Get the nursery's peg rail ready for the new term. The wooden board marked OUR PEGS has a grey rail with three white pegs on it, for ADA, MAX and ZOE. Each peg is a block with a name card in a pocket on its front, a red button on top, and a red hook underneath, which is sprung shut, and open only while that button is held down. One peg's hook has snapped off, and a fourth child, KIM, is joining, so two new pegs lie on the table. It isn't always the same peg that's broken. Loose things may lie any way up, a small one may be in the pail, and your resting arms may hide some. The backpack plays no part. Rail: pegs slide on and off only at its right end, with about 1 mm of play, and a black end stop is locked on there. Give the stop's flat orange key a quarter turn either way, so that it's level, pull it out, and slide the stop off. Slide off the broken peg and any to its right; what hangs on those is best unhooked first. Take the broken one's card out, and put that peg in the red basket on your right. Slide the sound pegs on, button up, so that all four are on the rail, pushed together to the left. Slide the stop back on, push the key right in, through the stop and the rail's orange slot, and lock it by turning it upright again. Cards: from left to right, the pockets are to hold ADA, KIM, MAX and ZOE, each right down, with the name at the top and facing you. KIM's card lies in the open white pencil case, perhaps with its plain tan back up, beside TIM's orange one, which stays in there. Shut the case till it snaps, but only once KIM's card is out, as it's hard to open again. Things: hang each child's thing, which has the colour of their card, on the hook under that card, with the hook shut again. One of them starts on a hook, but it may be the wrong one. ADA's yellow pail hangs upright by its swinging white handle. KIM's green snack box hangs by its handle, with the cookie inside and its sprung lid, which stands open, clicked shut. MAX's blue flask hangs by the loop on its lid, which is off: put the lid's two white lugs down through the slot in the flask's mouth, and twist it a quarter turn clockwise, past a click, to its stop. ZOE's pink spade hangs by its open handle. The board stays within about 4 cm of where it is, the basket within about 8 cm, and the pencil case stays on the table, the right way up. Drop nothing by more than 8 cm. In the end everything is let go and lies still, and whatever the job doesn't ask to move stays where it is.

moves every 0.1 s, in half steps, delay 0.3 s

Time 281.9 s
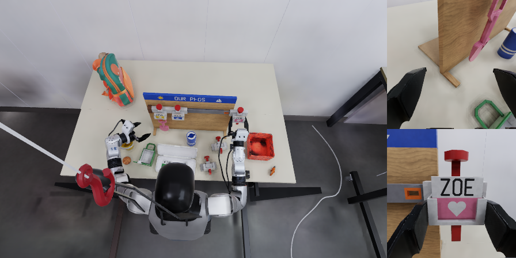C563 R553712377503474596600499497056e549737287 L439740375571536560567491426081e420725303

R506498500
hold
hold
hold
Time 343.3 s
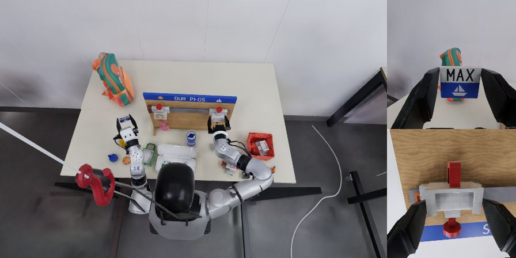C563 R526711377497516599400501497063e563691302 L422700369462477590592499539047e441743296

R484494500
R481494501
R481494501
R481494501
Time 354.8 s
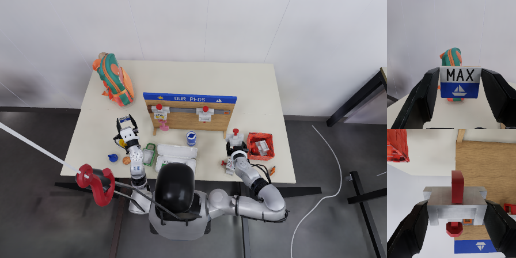C563 R548725353502543590400502501056e567683276 L422700369462477590592499539047e441743296

R526454552538506497490
R522462543530504497490
R517466537525504498490
R514470534521502497490
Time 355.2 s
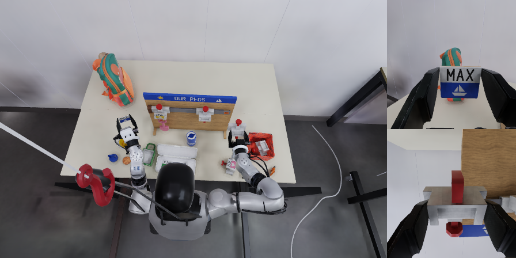C563 R551719364503520598400501503056e568686283 L422700369462477590592499539047e441743296

R511472530519502499490
R511474523515502498490
R507476520515502498490
R508476518515502500490
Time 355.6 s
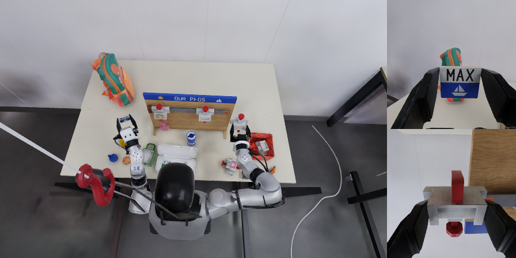C563 R554716370505510599400501504056e568688288 L422700369462477590592499539047e441743296

R508476518515502500490
R508474518515502500490
R505476514513500499490
R504476509510500501490
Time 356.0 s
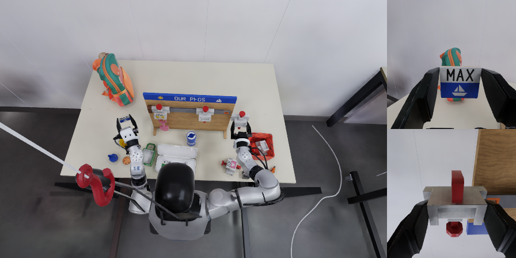C563 R554716373505506600400501505056e567689291 L422700369462477590592499539047e441743296

R503478505508500500490
R501480504506502500490
R501480504506502500490
R501480504506500501490
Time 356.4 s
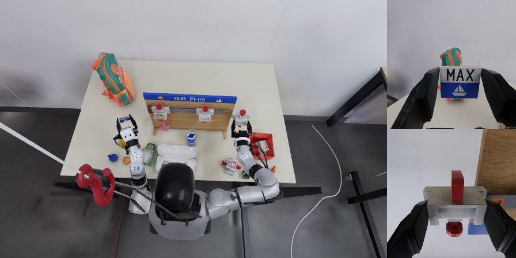C563 R555715374505504600400502505056e567690292 L422700369462477590592499539047e441743296

R499484504
R501490502
R504494501
R504496501
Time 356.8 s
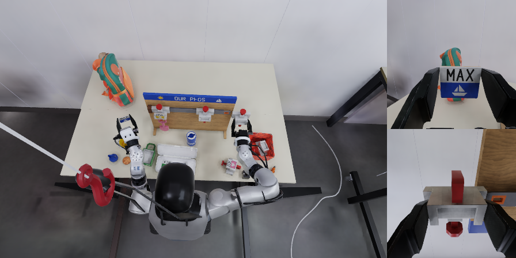C563 R554713375504502600400501504056e567690292 L422700369462477590592499539047e441743296

R502498500
hold
hold
hold
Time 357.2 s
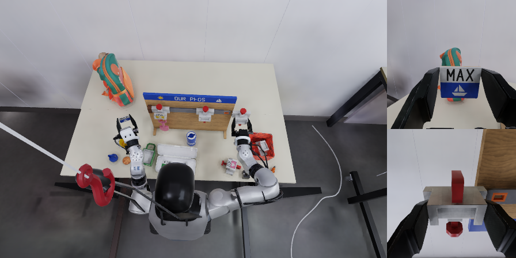C563 R555713375505501600400501505056e567690292 L422700369462477590592499539047e441743296

R503502505502502500490
R506502510
R506502510
R497502505
R485502502
R479502501
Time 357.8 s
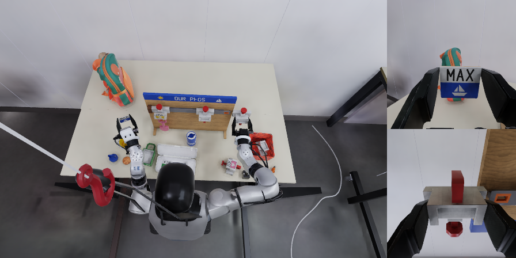C563 R556712376506500600400501506056e567690293 L422700369462477590592499539047e441743296

R481502501
R483502502
R487502501
R490502499
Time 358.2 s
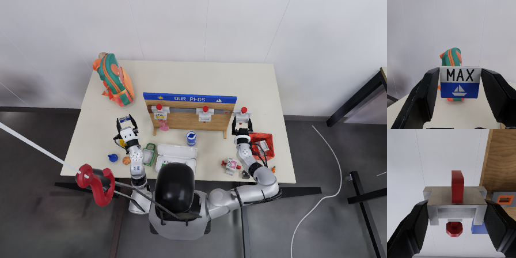C563 R555713376507500600400500507056e567690293 L422700369462477590592499539047e441743296

R490502499
R490500499
R492502500
R496500501
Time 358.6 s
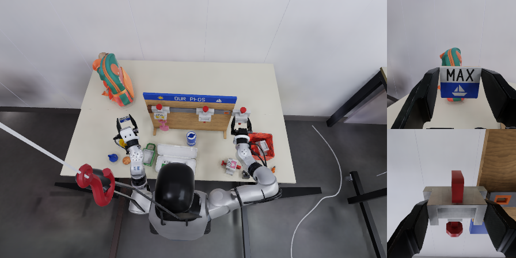C563 R554713376507500600400500507056e567691294 L422700369462477590592499539047e441743296

hold
hold
hold
R498500500500502500490
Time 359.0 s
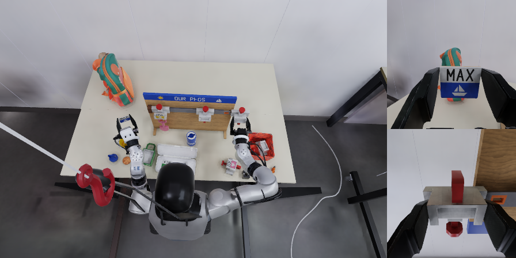C563 R553713376506500600400501506056e567691294 L422700369462477590592499539047e441743296

R496500501
R492500500
R490500499
R488500499
R485500500
R483500502
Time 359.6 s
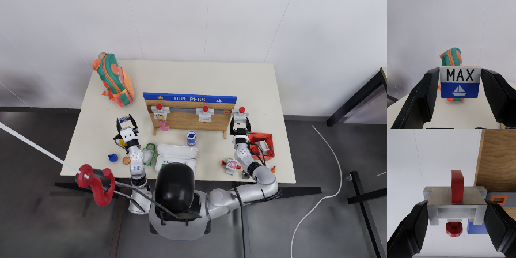C563 R553713376507500600400501507056e566691294 L422700369462477590592499539047e441743296

R481500501
R485500500
R484500500
R479500501
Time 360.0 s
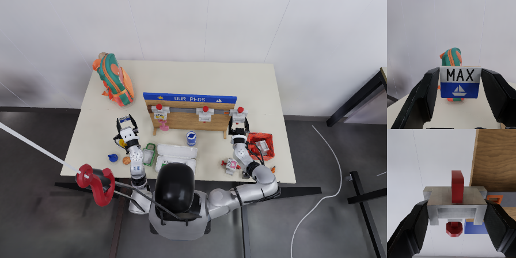C563 R551713377508500600400501508056e566691295 L422700369462477590592499539047e441743296

R479500501
R474500504
R500500500500500500490
hold
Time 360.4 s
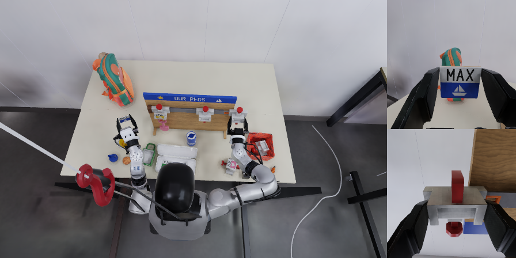C563 R551713376510500599401501510056e566691296 L422700369462477590592499539047e441743296

hold
hold
hold
R500502498500496502490
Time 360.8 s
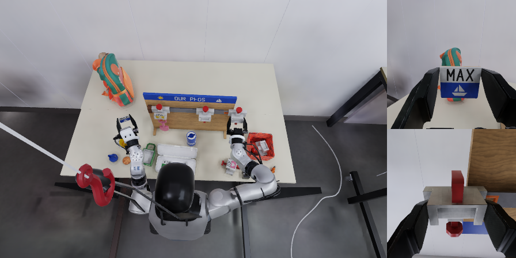C563 R550713376510500600400501510056e566691296 L422700369462477590592499539047e441743296

R503502497500492502490
R503502497500492502490
R503502497
R505502497
R504502499
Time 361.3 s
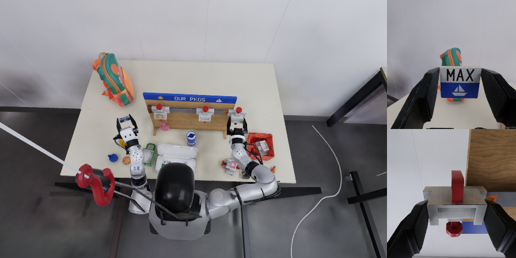C563 R550713376506500600400500506056e566691295 L422700369462477590592499539047e441743296

R502502499
R502500499
hold
hold
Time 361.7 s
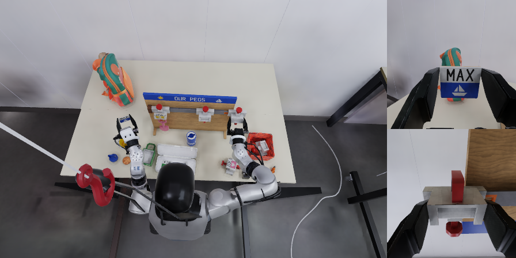C563 R550713376505500600400500505056e566691295 L422700369462477590592499539047e441743296

R499500498
R494500499
R490500499
R487500501
R483500502
R479500501
R479500501
R479498501
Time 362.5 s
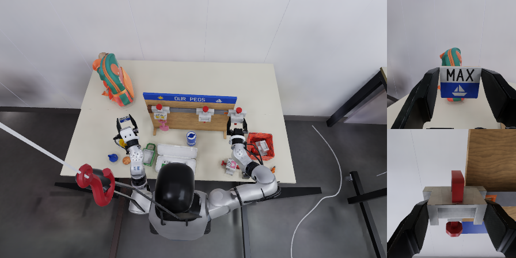C563 R549713376506500600400500506056e566691295 L422700369462477590592499539047e441743296

R477498502
R477498502
R479500501
R487498501
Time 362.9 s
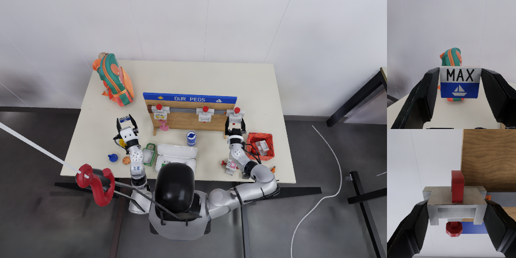C563 R547713376507500600400500507056e566691296 L422700369462477590592499539047e441743296

R489498501
R491498502
R491498502
R492498500
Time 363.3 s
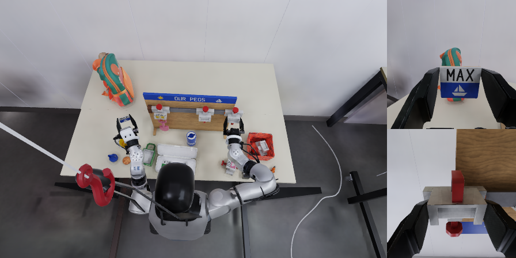C563 R546713376507500600400500507056e566691297 L422700369462477590592499539047e441743296

R494498500
hold
hold
hold
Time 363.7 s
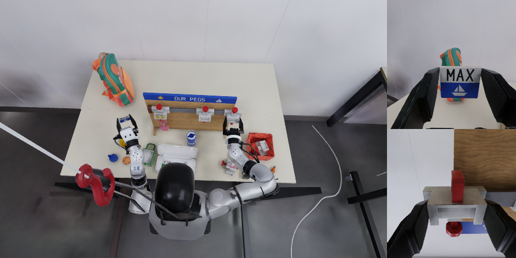C563 R545713376506500600400500506056e565691297 L422700369462477590592499539047e441743296

hold
hold
R500500500500500500514
R500500500500500500508
R500500500500500500505
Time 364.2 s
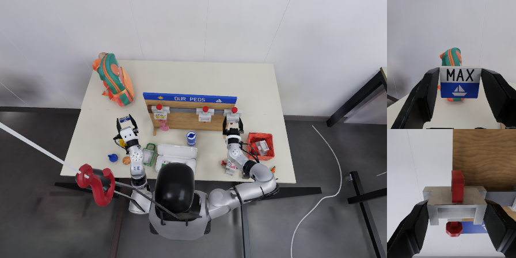C563 R545713376506500600400500506056e565691297 L422700369462477590592499539047e441743296

hold
R502504500
hold
hold
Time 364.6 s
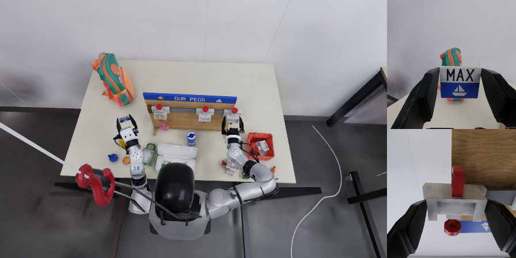C563 R545712376506500600400500506063e565691297 L422700369462477590592499539047e441743296

R501498496500494502500
R502492492500486502500
R504492493500488502500
R505496495500494502500
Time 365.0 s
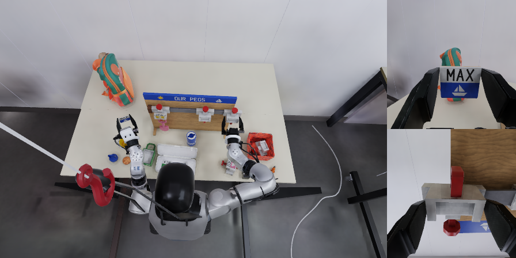C563 R544712376505500600400500505063e565691297 L422700369462477590592499539047e441743296

hold
R500502500
R496502501
R492502500
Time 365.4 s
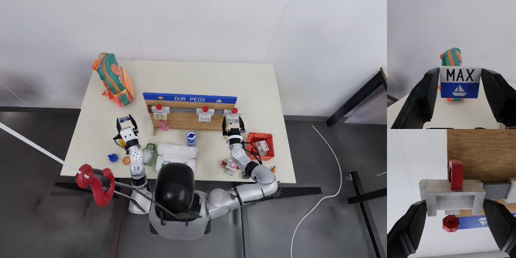C563 R544711375498499600400500498063e566690295 L422700369462477590592499539047e441743296

R485502500
R482500499
R479498501
R475500502
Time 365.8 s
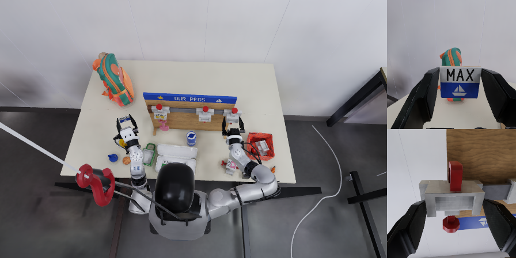C563 R544711376499500600400499499063e566691295 L422700369462477590592499539047e441743296

R477500502
R481498501
R482498499
R482498499
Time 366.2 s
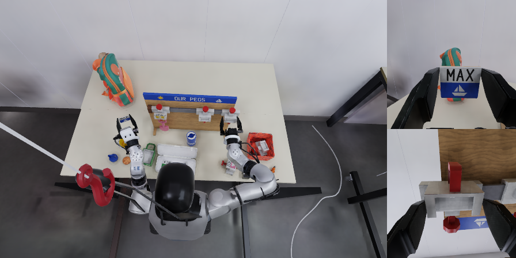C563 R541711376499500600400499499063e566691297 L422700369462477590592499539047e441743296

R483498502
R481498501
R481498501
R482498499
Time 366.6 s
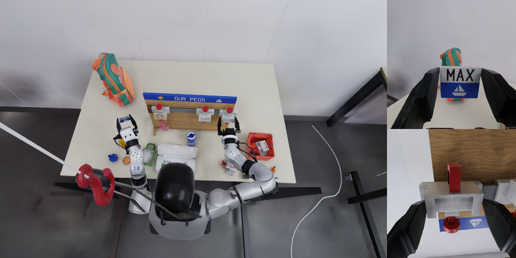C563 R538711376499500600400499499063e565691298 L422700369462477590592499539047e441743296

R483496502
R481496501
R483498502
R484498500
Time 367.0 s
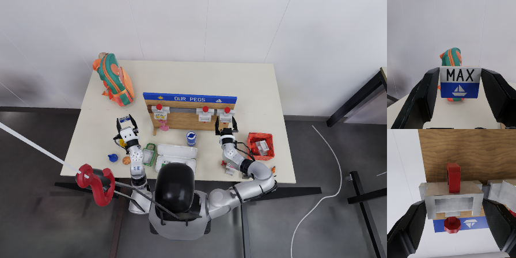C563 R536712376499500600400499499063e564692300 L422700369462477590592499539047e441743296

R482496499
R481496501
R481496501
R481498501
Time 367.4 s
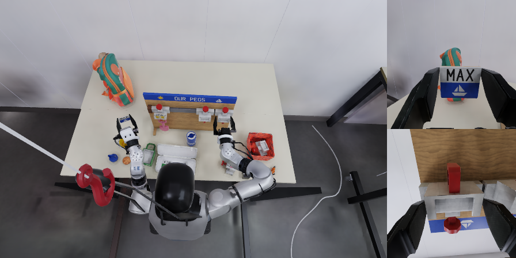C563 R533712376499500600400499499063e563692301 L422700369462477590592499539047e441743296

R481496501
R479496501
R479496501
R480496499
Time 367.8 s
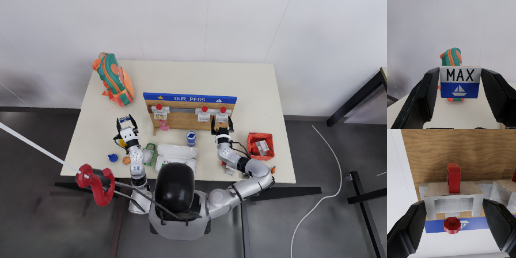C563 R531712376500500600400499500063e563692303 L422700369462477590592499539047e441743296

R480496499
R479496501
R479496501
R479496501
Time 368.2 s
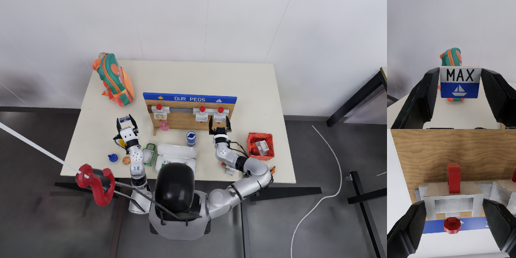C563 R529712376500500600400499500063e562693304 L422700369462477590592499539047e441743296

R481496501
R479496501
R482494499
R482494499
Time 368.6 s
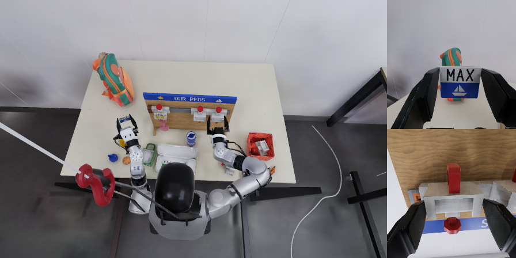C563 R526712377500500600400499500063e561693306 L422700369462477590592499539047e441743296

R479496501
R479496501e486492515
R479494501e486490515
R487500501
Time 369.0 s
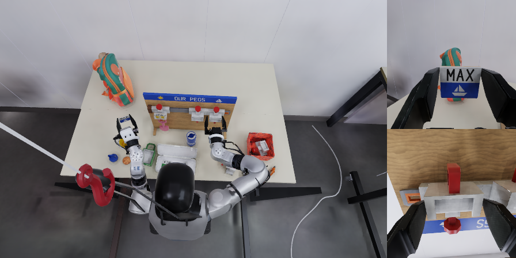C563 R524712377500500600400499500063e559693307 L422700369462477590592499539047e441743296

R492506500
R487504501
R485504500
R485502502
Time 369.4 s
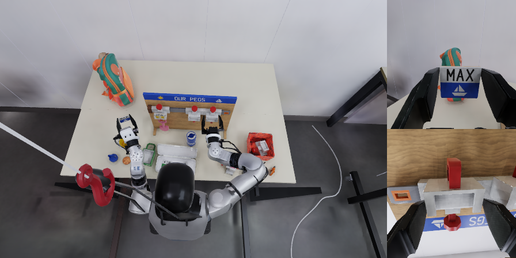C563 R520710377498499600400499498063e557692310 L422700369462477590592499539047e441743296

R483502502
R483500502
R485498502
R485496502
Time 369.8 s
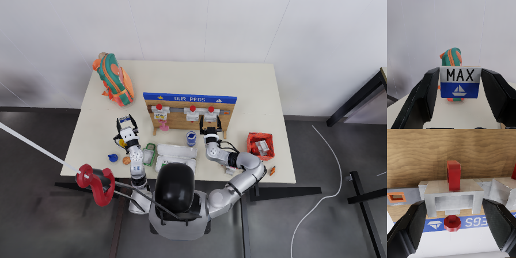C563 R517711377498500600400499498063e556693311 L422700369462477590592499539047e441743296

R485496502
R485496502
R484496504
R485496502
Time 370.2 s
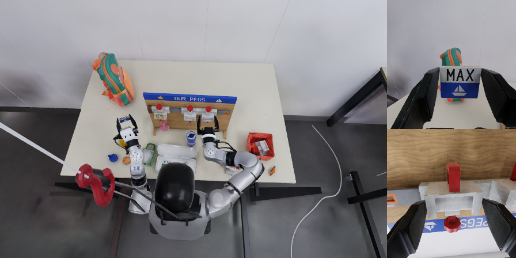C563 R515711377498500600400499498063e554693313 L422700369462477590592499539047e441743296

R491496502
R496496501e492490506
R498496501
hold
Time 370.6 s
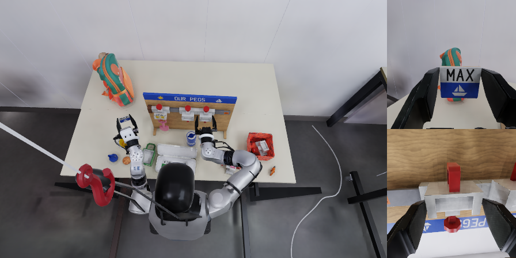C563 R513711377498500600400499498063e553693314 L422700369462477590592499539047e441743296

R503504503
hold
hold
hold
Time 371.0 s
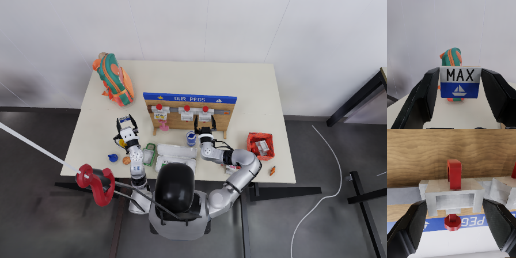C563 R512711377498499600400499498063e552692315 L422700369462477590592499539047e441743296

hold
hold
R505500472500500500509
R507500446500500500509
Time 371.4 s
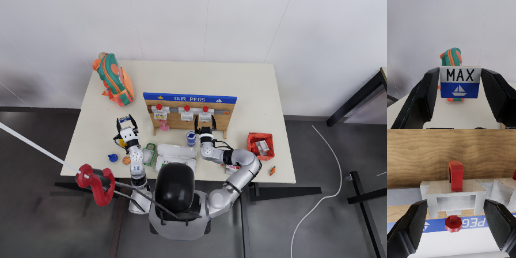C563 R512711377498500600400499498063e552692315 L422700369462477590592499539047e441743296

R512490435496506509513
R513484439487514517509
R522480460481522526505
R526480478478526530500
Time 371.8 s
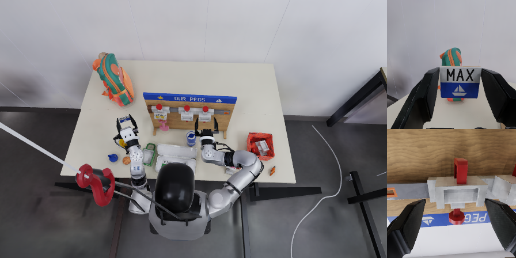C563 R514710371500500600400498500074e554691313 L422700369462477590592499539047e441743296

R530486489476530531500
R532490489476530531500
R532496487476530531500
R532500487476530531500
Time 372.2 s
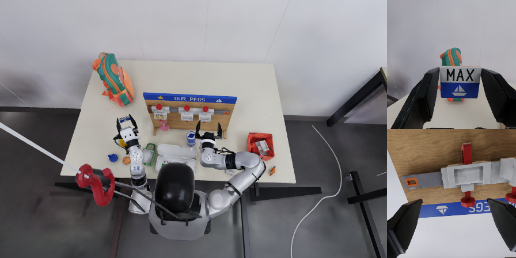C563 R518706367515512598403484516079e555687311 L422700369462477590592499539047e441743296

R529504485476530531500
R531506483478530531500
R532514479476532531500
R535526478474532530500
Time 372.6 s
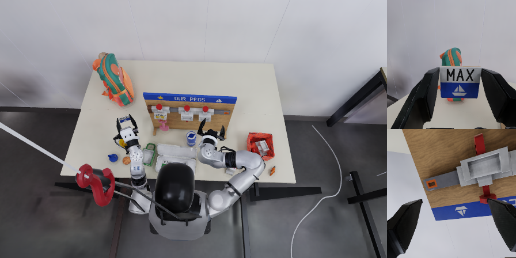C563 R523705365528529592411471536079e554683311 L422700369462477590592499539047e441743296

R536538474472532530500
R534540471474532530500
R532536471474532530500
R532536471474532530500
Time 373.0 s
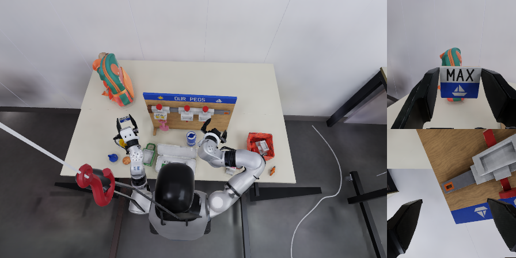C563 R527706362535544583424462552079e553679310 L422700369462477590592499539047e441743296

R530534472476532531500
R529532474478532531500
R530532472478532530500e510492484
R528530472478530530500e511490482
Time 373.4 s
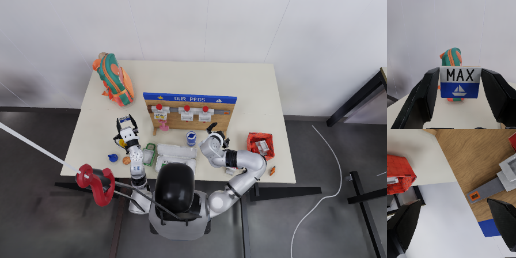C563 R533713357540564566445460573079e554678308 L422700369462477590592499539047e441743296

R528532472476530529500
R533544469472532530500
R526542470476530531500
R524542469478530531500
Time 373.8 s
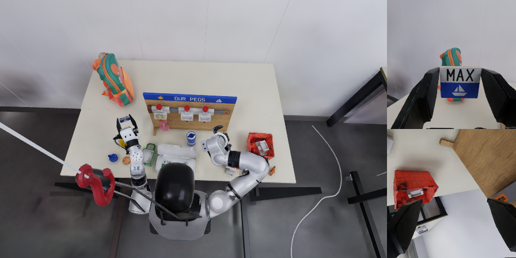C563 R538718352538578549466462586079e556678305 L422700369462477590592499539047e441743296

R521548466480530530500e516506479
R521552464480530530500e516506477
R525562457476532529500
R528570455474532530500
